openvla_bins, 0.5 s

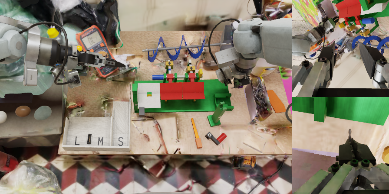R 335 -39 943, 17 40 90, -20 -88 43, 3. L -77 -91 728, 87 11 48, -47 -13 87, 35. Camera 844, -1 -44 -90

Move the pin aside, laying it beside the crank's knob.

121 103 75 127 128 127 0 128 128 128 128 128 128 99
